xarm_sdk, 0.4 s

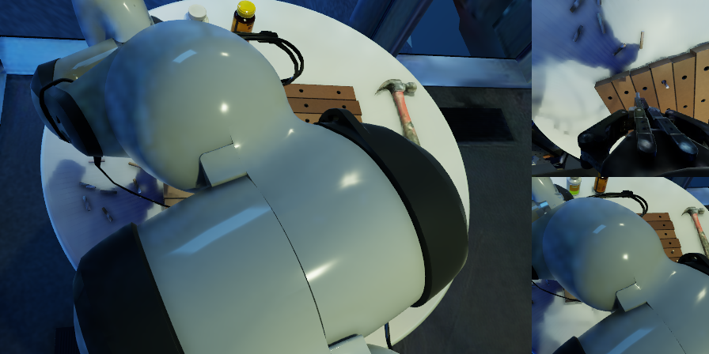R 562 170 103, -10 -30 -95, 95 -31 0, 4. Camera 105 192 850, 48 -22 -85, -6 -98 21
arm.set_servo_cartesian([562.0, 169.9, 102.7, 179.9, 18.4, 72.1])
arm.set_gripper_position(38)

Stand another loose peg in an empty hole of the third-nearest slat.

arm.set_servo_cartesian([575.6, 152.6, 96.6, 180.2, 34.9, 72.8])
arm.set_gripper_position(4)
